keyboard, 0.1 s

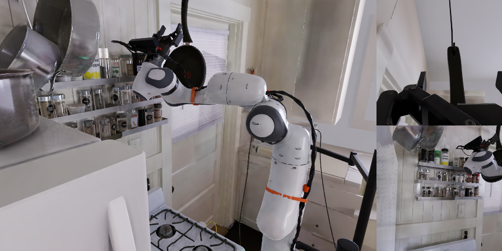R -67 -129 1075, 35 -80 48, 80 -1 -60, 89. Camera 837, 0 28 96, 100 0 0

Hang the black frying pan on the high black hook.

> a1 f2 s2
